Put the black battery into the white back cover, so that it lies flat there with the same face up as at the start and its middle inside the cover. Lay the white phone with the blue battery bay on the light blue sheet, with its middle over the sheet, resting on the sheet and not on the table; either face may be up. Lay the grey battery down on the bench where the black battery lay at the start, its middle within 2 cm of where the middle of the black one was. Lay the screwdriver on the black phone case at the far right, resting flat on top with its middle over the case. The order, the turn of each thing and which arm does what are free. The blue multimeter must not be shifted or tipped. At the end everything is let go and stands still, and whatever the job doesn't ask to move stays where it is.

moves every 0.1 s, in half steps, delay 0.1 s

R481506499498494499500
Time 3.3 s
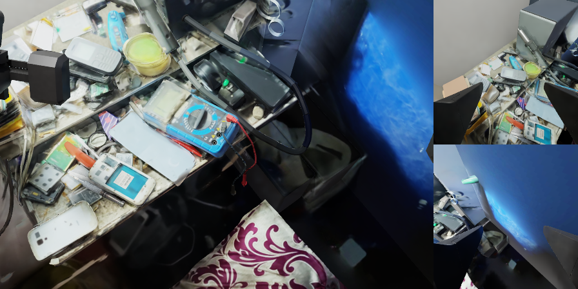C567 R592626310516562577598501479086 L438627339512563576598502482087

R464512499496488499500
R430522498494478500500
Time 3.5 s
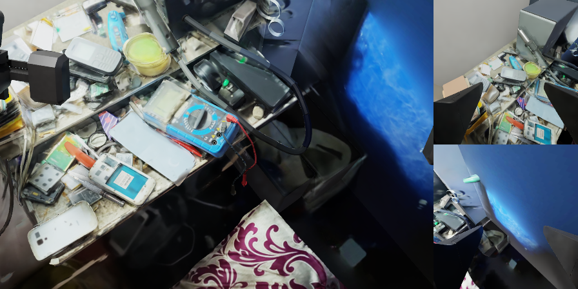C567 R590627311514562577598501482086 L438627339512563576598502482087

R405530497492472499500
R379540496492464499500
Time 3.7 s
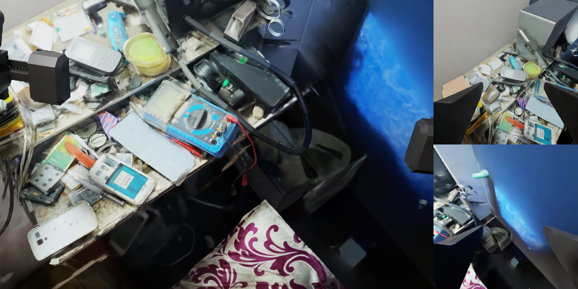C567 R582629310507564576600500490086 L438627339512563576598502482087

R369542494490460498500
R367544495490458498493
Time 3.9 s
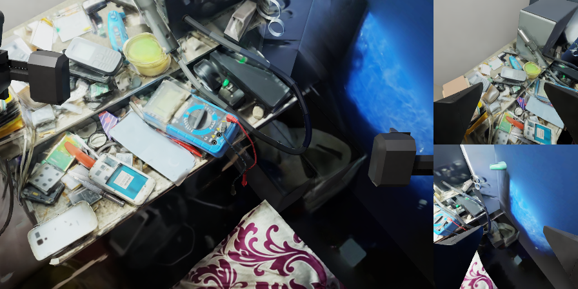C567 R566634309496567574600499507086 L438627339512563576598502482087

R364542496490458498493
R367544495488460497500
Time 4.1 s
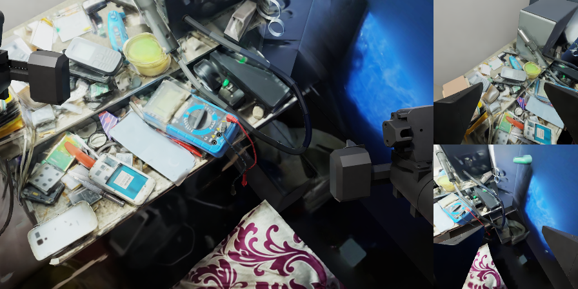C567 R556637309487569571598499518078 L438627339512563576598502482087

R365544494488460497500
R365542494490458498500
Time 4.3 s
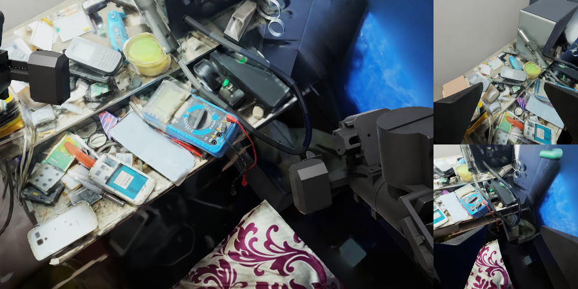C567 R539643308477573564594499535078 L438627339512563576598502482087

R364540496490458498500
R365542494490458498489
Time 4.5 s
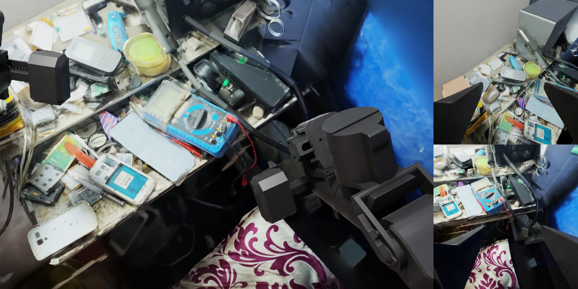C567 R529647307470575559589500545078 L438627339512563576598502482087

R367540495490460498489
R367542495489460500500
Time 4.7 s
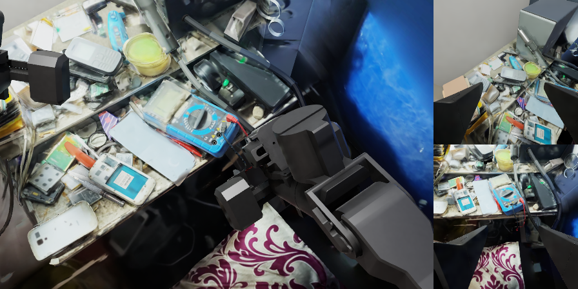C567 R515651306462577551582502558067 L438627339512563576598502482087

R365542494489458500506
R368544496490460498500
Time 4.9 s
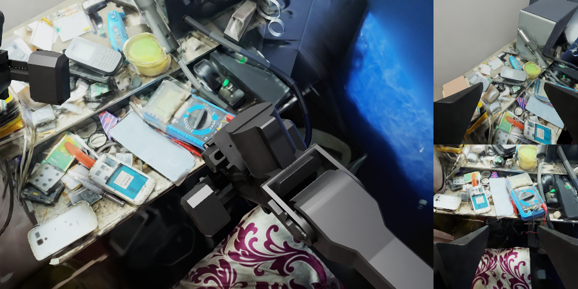C567 R502656306456579542573504568068 L438627339512563576598502482087

R373542500492462499500
R385550504492468499500
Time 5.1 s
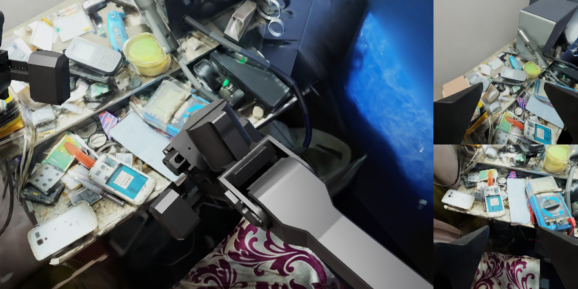C567 R489660305451581533563506578068 L438627339512563576598502482087

R393552510494474500500
R414558518496484499500
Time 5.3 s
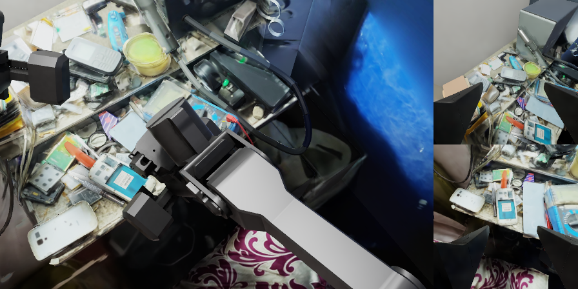C567 R478666305448582525554509584068 L438627339512563576598502482087

R428562523498490499500
R449556525
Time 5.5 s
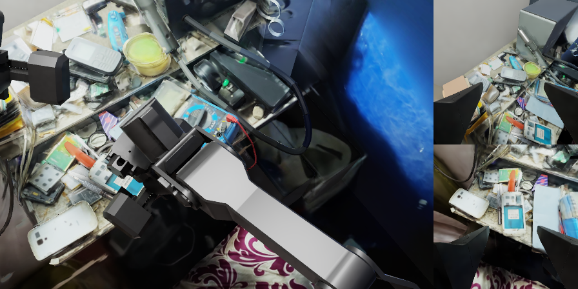C567 R469672307447582521550510586068 L438627339512563576598502482087

R461546523
R474530518
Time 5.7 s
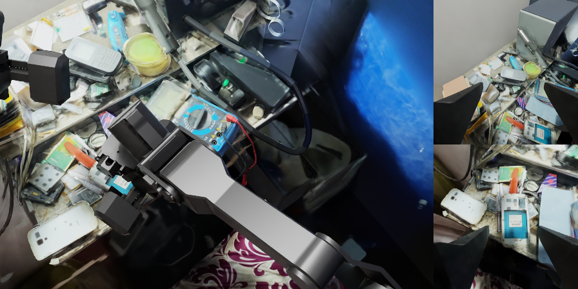C567 R464679310447582520549510587068 L438627339512563576598502482087

R482522512
R493508506
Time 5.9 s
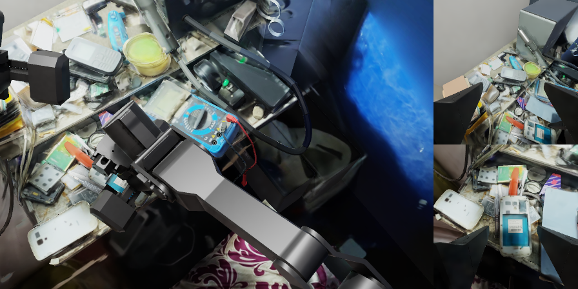C567 R462682311447582520548510587068 L438627339512563576598502482087

hold
hold
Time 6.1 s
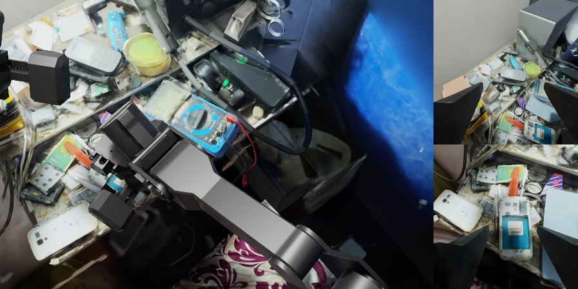C567 R462682311447582520548510587068 L438627339512563576598502482087

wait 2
R498512506499500502500
R493520508499500504500
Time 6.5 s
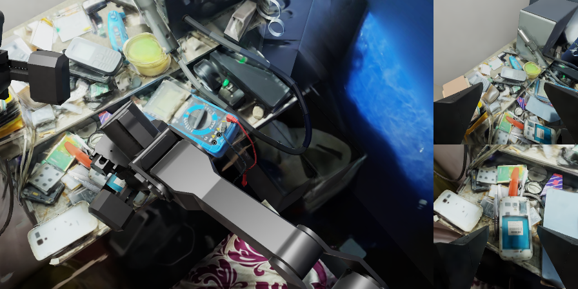C567 R462682311447582520548510587068 L438627339512563576598502482087

R491528512
R491530512
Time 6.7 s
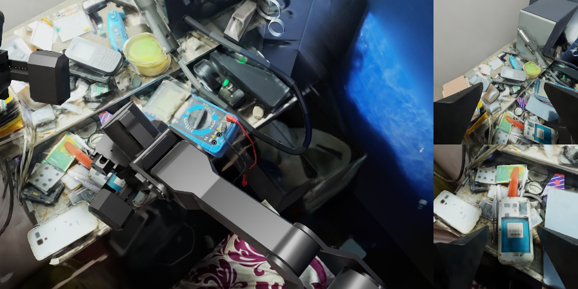C567 R461685312446582520548511587068 L438627339512563576598502482087

R493524508
R494518504
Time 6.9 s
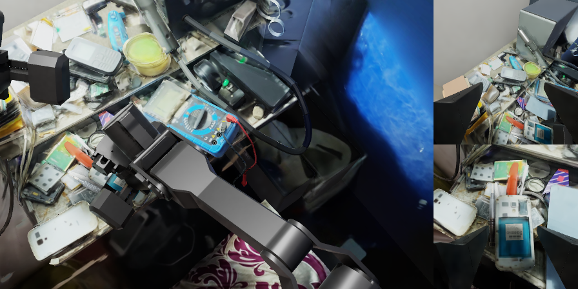C567 R460688313446582520549511587068 L438627339512563576598502482087

R494512504
R495512502
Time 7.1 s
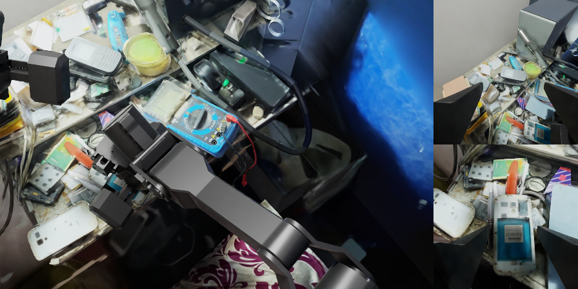C567 R460689313446582520549511587068 L438627339512564576598502482087

R499506502497500501483
R500502500497500501483
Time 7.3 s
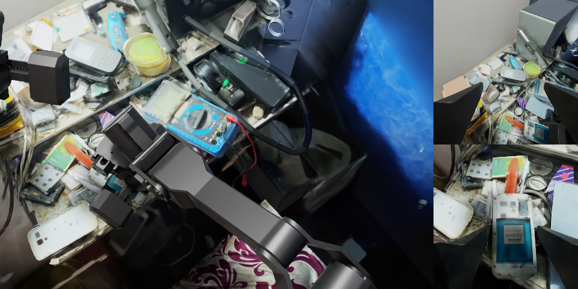C567 R459690313446582520549511587064 L438627339512564576598502482087

R497498501500500500492
R499500502500500500493
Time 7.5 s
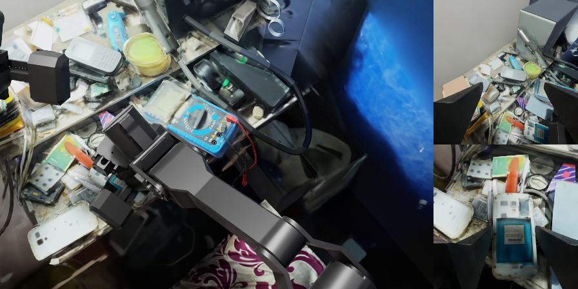C567 R459690313446582519548512587058 L438627339512564576598502482087

R500500500500500500493
R500500500500500500493
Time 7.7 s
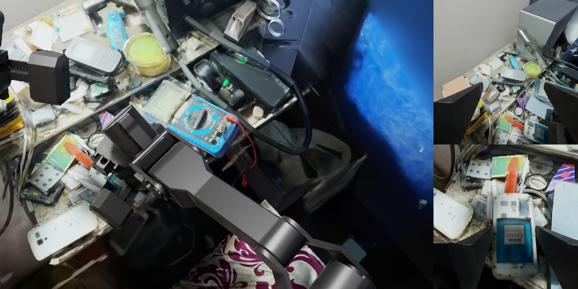C567 R459690313446582519549512587058 L438627339512564576598502482087

hold
R500498500502500501504
hold
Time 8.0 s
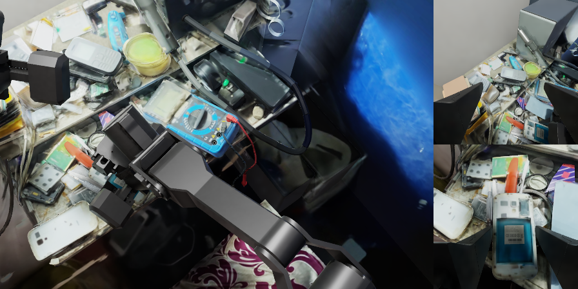C567 R459690313446582519549512587058 L438627339512564576598502482087

R500500500500500500490
hold
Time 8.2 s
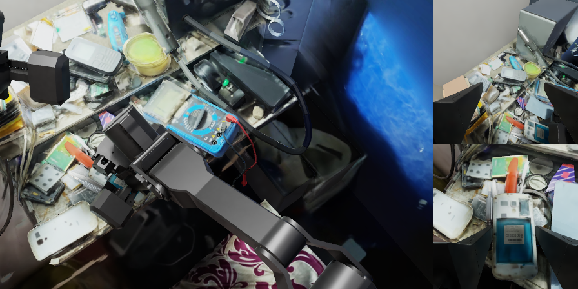C567 R459690313446582519549512587058 L438627339512564576598502482087

R498498499500500500504
R500502500
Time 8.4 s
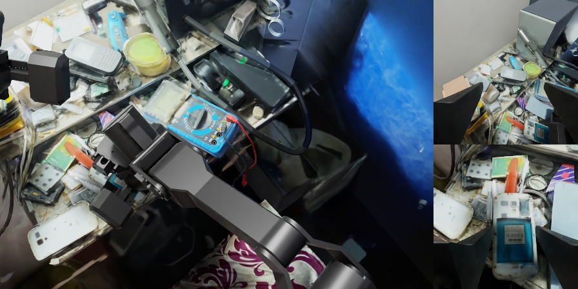C567 R459690313446582519549512587057 L438627339512564576598502482087

hold
R502482501
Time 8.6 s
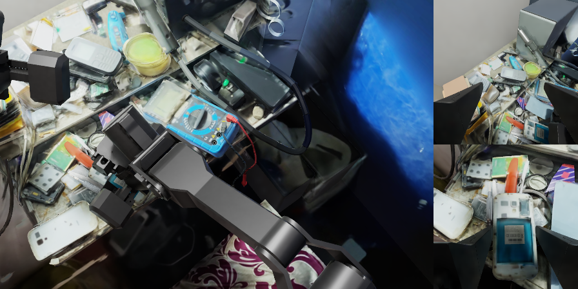C567 R459690313446582519549512587057 L438627339512564576598502482087

R501466498
R515458512503506499500
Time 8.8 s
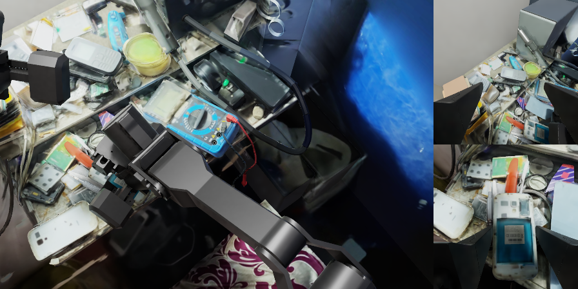C567 R460688313446582519549512586057 L438627339512564576598502482087

R532460523504514500500
R551476539505522498500
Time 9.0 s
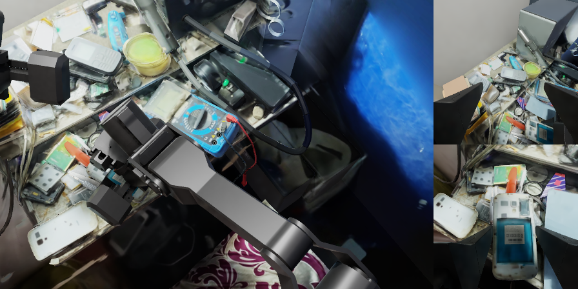C567 R461684314446582521550511586057 L438627339512564576598502482087

R563494548506526496500
R558508549506524496500
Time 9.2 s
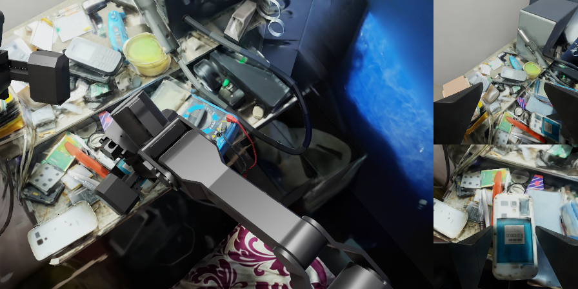C567 R468682320450582529559508580057 L438627339512564576598502482087

R550516541506522496500
R529524524503512497500
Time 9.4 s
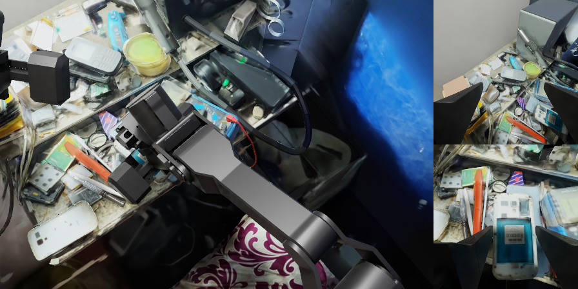C567 R472683324453582533564506576057 L438627339512564576598502482087

R508530507
R500524500
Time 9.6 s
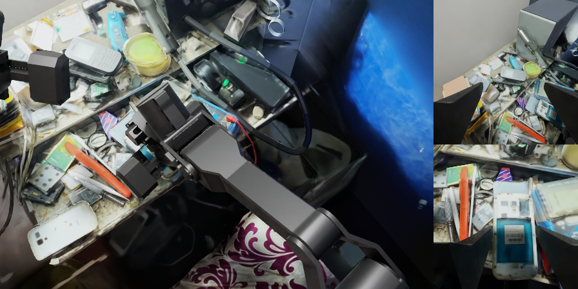C567 R475686326455582536567504574057 L438627339512564576598502482087

R499520497
R500508500500500500514
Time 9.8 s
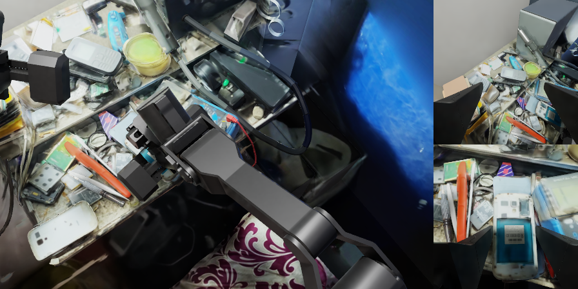C567 R475688326455582536567505574057 L438627339512564576598502482087

R500504500500500500509
R500500500500500500505
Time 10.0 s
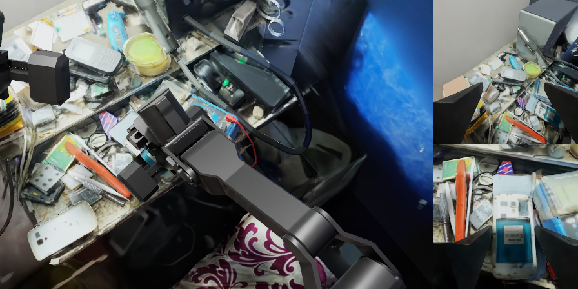C567 R475689326455582536567505574070 L438627339512564576598502482087

R500502500500500500495
hold
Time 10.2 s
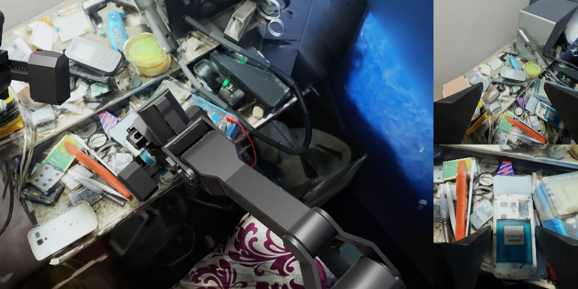C567 R475689326455582536567505574063 L438627339512564576598502482087

hold
hold
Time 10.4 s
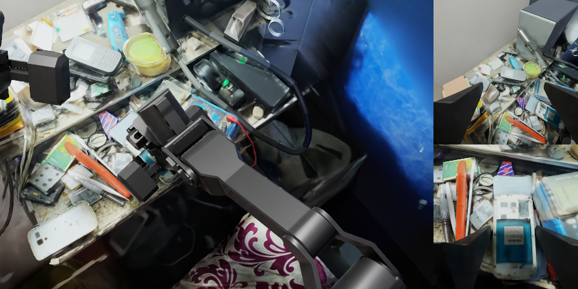C567 R475689326455582536567505574064 L438627339512564576598502482087

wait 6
R505482498
R510466495
R498452478500494500494
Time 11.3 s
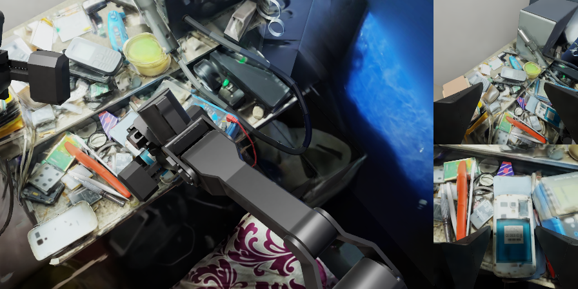C567 R475687325455582536567505574064 L438627339512564576598502482087

R485446462501488498494
R451466440500480496478
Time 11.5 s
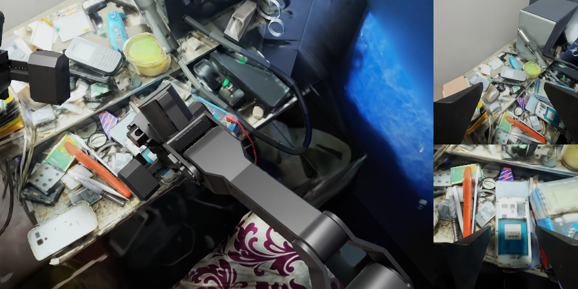C567 R475682323455582535566504575058 L438627339512564576598502482087

R428488427500474496487
R420500425500474496473
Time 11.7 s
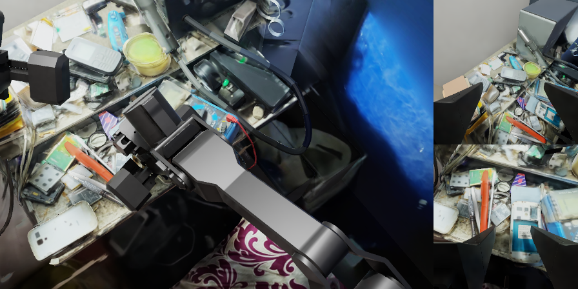C567 R470679317453582532560503580041 L438627339512564576598502482087

R428504433498476495489
R446516457500484496490
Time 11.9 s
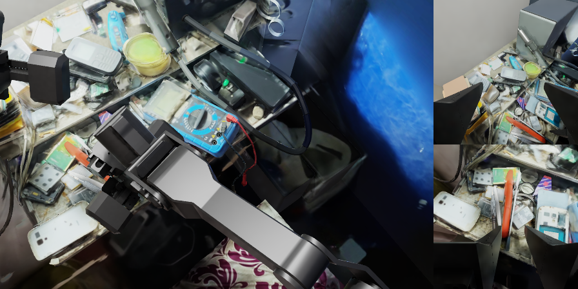C567 R462679309452583527552503585023 L438627339512564576598502482087

R460530476501490498508
R479532494
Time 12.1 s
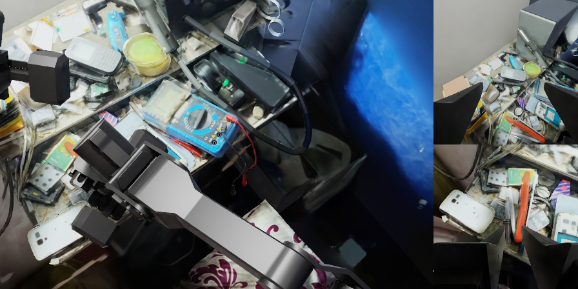C567 R457681305451584524547503588023 L438627339512564576598502482087

R489524500
R496510500
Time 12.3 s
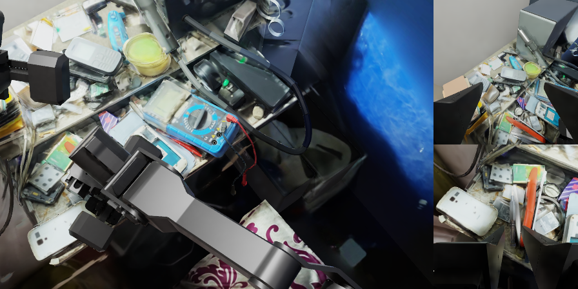C567 R455684305451584523546503589023 L438627339512564576598502482087

R499504502
hold
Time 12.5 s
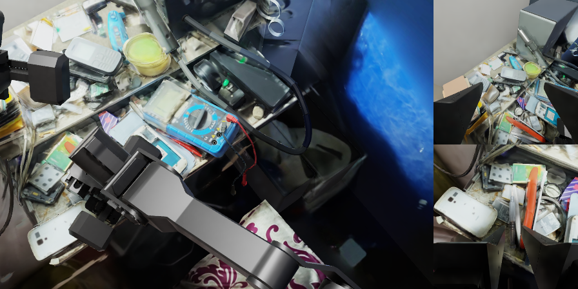C567 R455685305451584523546503589023 L438627339512564576598502482087

hold
R496514500
R491528505503502499500
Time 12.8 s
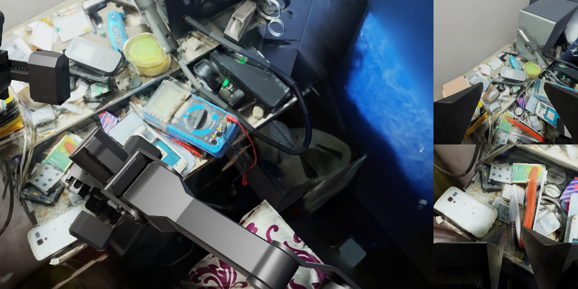C567 R454685305451584523547503588023 L438627339512564576598502482087

R491534505
R493532506
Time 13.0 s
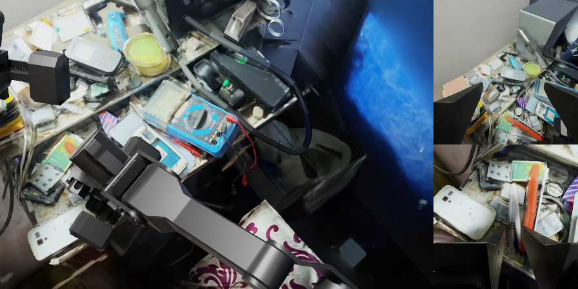C567 R454688306452584525547501588023 L438627339512564576598502482087

R494522504
R495516502
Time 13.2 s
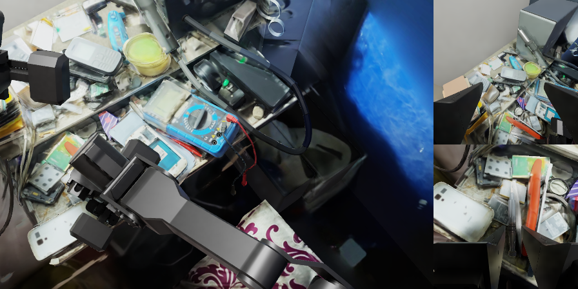C567 R453691306452584525547501588023 L438627339512564576598502482087

R497506501500500500483
R499500502500500500483
